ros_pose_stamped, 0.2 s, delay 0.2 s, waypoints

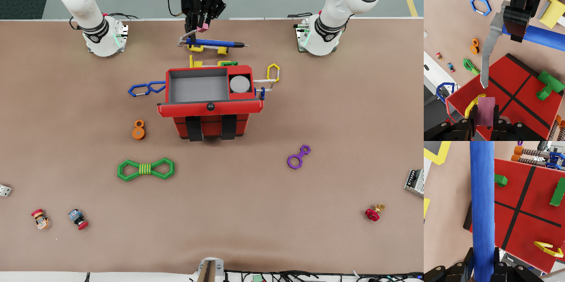R 126 -74 202, 91 5 -41, 37 36 86, 29. L 179 -18 340, 67 -29 -69, -29 75 -60, 23. Camera 863 31 1039, -33 -2 -94, -1 100 -2
right_pose: {position: {x: 0.1261, y: -0.0740, z: 0.2018}, orientation: {x: 0.463, y: 0.700, z: 0.325, w: 0.436}}
right_gripper: {position: 0.0286}
left_pose: {position: {x: 0.1791, y: -0.0184, z: 0.3397}, orientation: {x: -0.251, y: 0.883, z: -0.252, w: 0.306}}
left_gripper: {position: 0.0231}

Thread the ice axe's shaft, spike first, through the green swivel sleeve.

right_pose: {position: {x: 0.1262, y: -0.0738, z: 0.2011}, orientation: {x: 0.464, y: 0.698, z: 0.325, w: 0.438}}
right_gripper: {position: 0.0000}
left_pose: {position: {x: 0.1765, y: -0.0283, z: 0.3339}, orientation: {x: -0.251, y: 0.881, z: -0.256, w: 0.309}}
left_gripper: {position: 0.0000}
